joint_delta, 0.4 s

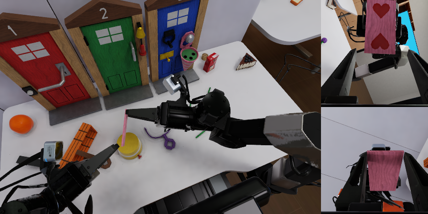R joints 48 104 -53 -61 20 75, 272 72 296, 36 92 13, 36 -1 -93, 44. L joints -16 73 -19 -65 -51 -81, 211 135 276, 38 -92 12, -34 -2 94, 68. Camera 66 70 677, 46 -16 -88, -34 -94 0

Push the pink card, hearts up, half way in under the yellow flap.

R500500500500500500456 L467518482509529511499
